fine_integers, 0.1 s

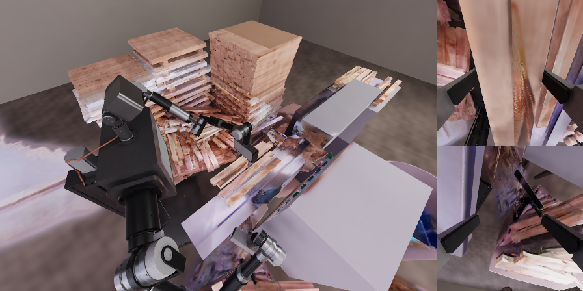R 310 -432 54, -6 1 -100, 64 -77 -5, 82. L 510 -21 79, 5 -7 -100, 31 -95 8, 72. Camera 184 -451 930, 20 56 -80, 94 -34 0
30984,-43233,5430,-29250,-10639,920,8200,50977,-2100,7905,30224,4846,555,7213

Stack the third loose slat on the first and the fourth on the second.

30985,-43233,5429,-29239,-10647,918,8200,50921,-2485,8006,30246,4826,636,5797
